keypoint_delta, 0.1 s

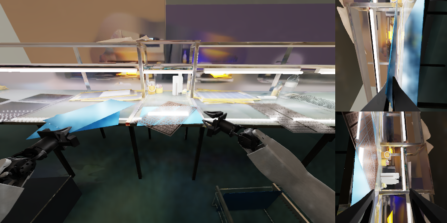R 202 284 505, -62 -3 78, 2 -100 -3, 54. L -478 311 431, 0 -1 100, 1 100 1, 3. Base. Camera 382, 0 45 89, 100 0 0

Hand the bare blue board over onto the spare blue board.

R500500500500504500500495500 L467525496491493500491502500 B500500500
